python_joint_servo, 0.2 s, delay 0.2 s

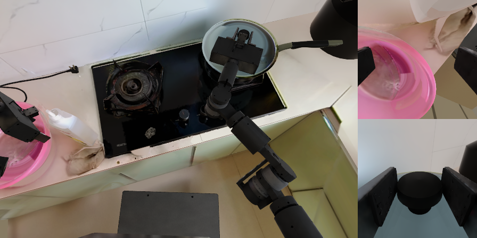R joints 151 -104 38 36 -42 -61 -95, 736 -283 236, 93 -34 -16, -34 -94 1, 44. L joints -137 -65 119 -114 -61 135 -14, 370 413 185, -2 -1 -100, -67 -74 3, 86. Camera 159 -76 832, 37 3 -93, 3 -100 -2
right.servo_j([2.638, -1.807, 0.660, 0.629, -0.726, -1.058, -1.650])
right.gripper.move(0.044)
left.servo_j([-2.400, -1.142, 2.082, -1.984, -1.070, 2.363, -0.247])
left.gripper.move(0.086)

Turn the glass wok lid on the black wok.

right.servo_j([2.693, -1.875, 0.649, 0.502, -0.718, -1.100, -1.595])
right.gripper.move(0.068)
